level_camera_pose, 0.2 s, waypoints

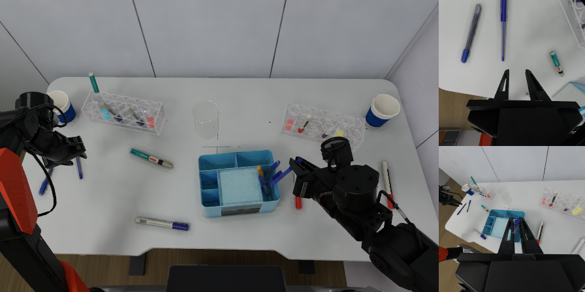R 155 608 267, -42 42 80, 90 28 33, 9. L -382 759 345, 5 98 18, 89 -12 44, 32. Camera 853, -1 89 45, 100 1 0
R539652317458542580590528533009 L405690336505598518589488544032

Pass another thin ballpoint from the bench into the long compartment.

R539654317458542580590528533000 L400693339499598520591493541032
